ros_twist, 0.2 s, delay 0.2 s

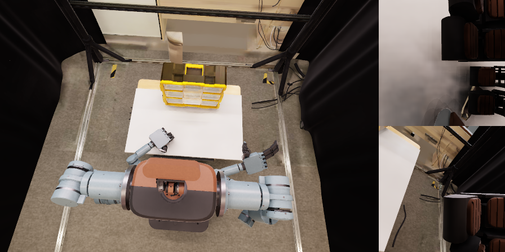R 280 -418 234, 78 1 -63, -1 100 0, 145, tips -79 -43 124, -125 -204 91, -101 -217 86, -14 -82 62, 5 -92 53. L 325 114 8, -2 11 -99, 91 -40 -6, 19, tips -72 81 102, -68 105 103, -47 120 105, -12 82 61, 8 92 53. Camera -25 -41 1327, 34 1 -94, 7 -100 2

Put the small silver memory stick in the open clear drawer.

right_twist: {linear: {x: 0.000, y: 0.000, z: 0.000}, angular: {x: 0.00, y: 0.00, z: 0.00}}
right_gripper: {position: 0.145}
right_thumb: {thumb_x: 0.000, thumb_y: 0.000, thumb_z: 0.000}
right_index: {index_x: 0.000, index_y: 0.000, index_z: 0.000}
right_middle: {middle_x: 0.000, middle_y: 0.000, middle_z: 0.000}
right_ring: {ring_x: 0.000, ring_y: 0.000, ring_z: 0.000}
right_little: {little_x: 0.000, little_y: 0.000, little_z: 0.000}
left_twist: {linear: {x: -0.007, y: -0.002, z: -0.001}, angular: {x: 0.00, y: -0.01, z: 0.67}}
left_gripper: {position: 0.024}
left_thumb: {thumb_x: 0.000, thumb_y: 0.000, thumb_z: 0.000}
left_index: {index_x: 0.000, index_y: 0.000, index_z: 0.000}
left_middle: {middle_x: 0.000, middle_y: 0.000, middle_z: 0.000}
left_ring: {ring_x: 0.000, ring_y: 0.000, ring_z: 0.000}
left_little: {little_x: 0.000, little_y: 0.000, little_z: 0.000}
